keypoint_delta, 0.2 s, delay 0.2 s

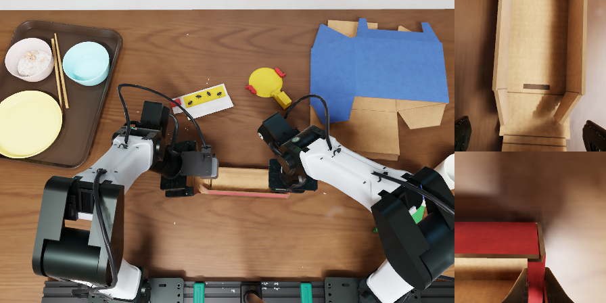R 137 876 224, 1 100 -1, 100 -2 -6, 9. L -76 868 245, 49 87 -1, -4 1 -100, 76. Camera 908, -1 94 33, 100 1 0

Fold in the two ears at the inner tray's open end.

R500500500509500500491500501 L503505496501498498500503489
